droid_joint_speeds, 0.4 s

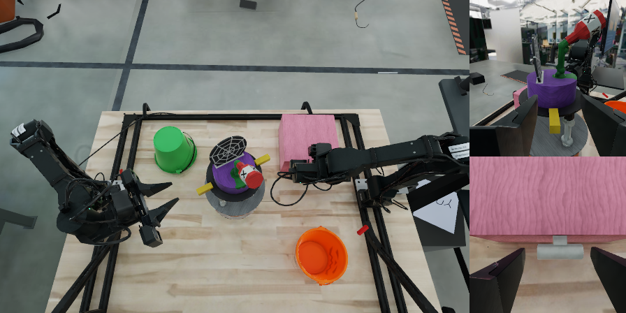R joints -1 78 48 -60 29 90, 91 -254 110, 49 -2 -87, -4 -100 0, 59. L joints -46 58 40 19 -74 0, -68 166 344, 46 -89 0, -89 -46 0, 39. Camera -254 5 919, 44 1 -90, -1 -100 -2

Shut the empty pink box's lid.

[0.13, -0.02, 0.18, -0.28, 0.00, 0.15, 0.24, 0.00, 0.00, 0.00, 0.00, 0.00, 0.00, 0.51]
